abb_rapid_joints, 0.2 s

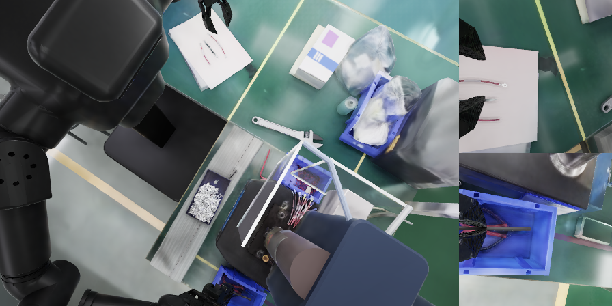R joints -43 -52 54 -78 -71 50 -8, 524 -359 83, 42 10 -90, 23 -97 0, 5. L joints 102 25 34 -122 22 -4 -20, -34 430 122, 41 -14 -90, -34 -94 0, 49. Camera 343 -85 1038, -9 14 -99, 84 55 0
T_ROB_R: MoveAbsJ [-42.7,-52.3,53.6,-77.6,-71.0,49.8,-7.7], vmax, fine, tool0;
T_ROB_R: g_MoveTo 4.8;
T_ROB_L: MoveAbsJ [102.3,24.9,33.8,-121.6,22.3,-3.9,-19.6], vmax, fine, tool0;
T_ROB_L: g_MoveTo 49.4;

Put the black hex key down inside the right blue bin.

T_ROB_R: MoveAbsJ [-44.1,-46.0,56.3,-67.0,-65.6,45.8,-3.1], vmax, fine, tool0;
T_ROB_R: g_MoveTo 0.0;
T_ROB_L: g_MoveTo 50.4;
